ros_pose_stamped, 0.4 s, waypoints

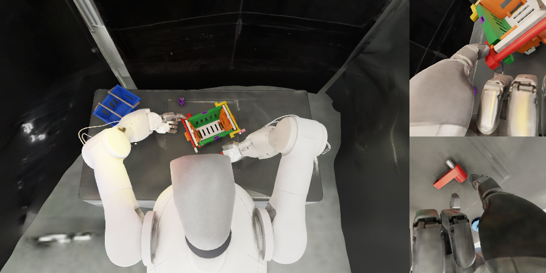R 330 -129 47, 23 -1 -97, -5 -100 0, 29, tips -49 -74 198, -45 -111 198, -25 -77 96, -5 -80 91, 13 -87 82. L 523 90 91, 12 -98 -17, -6 16 -98, 15, tips -42 83 193, -42 107 193, -25 77 98, -4 79 93, 14 85 83. Camera 47 2 1210, 32 -1 -95, -3 -100 0
right_pose: {position: {x: 0.3298, y: -0.1292, z: 0.0466}, orientation: {x: 0.993, y: -0.025, z: 0.116, w: 0.004}}
right_gripper: {position: 0.0290}
right_thumb: {thumb_x: -0.0489, thumb_y: -0.0742, thumb_z: 0.1984}
right_index: {index_x: -0.0453, index_y: -0.1115, index_z: 0.1980}
right_middle: {middle_x: -0.0255, middle_y: -0.0775, middle_z: 0.0964}
right_ring: {ring_x: -0.0053, ring_y: -0.0804, ring_z: 0.0908}
right_little: {little_x: 0.0129, little_y: -0.0866, little_z: 0.0815}
left_pose: {position: {x: 0.5233, y: 0.0901, z: 0.0908}, orientation: {x: -0.062, y: 0.762, z: -0.645, w: 0.026}}
left_gripper: {position: 0.0155}
left_thumb: {thumb_x: -0.0418, thumb_y: 0.0829, thumb_z: 0.1929}
left_index: {index_x: -0.0420, index_y: 0.1074, index_z: 0.1933}
left_middle: {middle_x: -0.0253, middle_y: 0.0771, middle_z: 0.0980}
left_ring: {ring_x: -0.0041, ring_y: 0.0792, ring_z: 0.0932}
left_little: {little_x: 0.0144, little_y: 0.0847, little_z: 0.0825}

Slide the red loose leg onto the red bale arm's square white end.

right_pose: {position: {x: 0.3386, y: -0.1275, z: 0.0158}, orientation: {x: 0.993, y: -0.024, z: 0.117, w: 0.004}}
right_gripper: {position: 0.0317}
right_thumb: {thumb_x: -0.0486, thumb_y: -0.0747, thumb_z: 0.1983}
right_index: {index_x: -0.0451, index_y: -0.1107, index_z: 0.1978}
left_pose: {position: {x: 0.5232, y: 0.0901, z: 0.0907}, orientation: {x: -0.062, y: 0.762, z: -0.645, w: 0.025}}
left_gripper: {position: 0.0000}
left_index: {index_x: -0.0420, index_y: 0.1073, index_z: 0.1932}
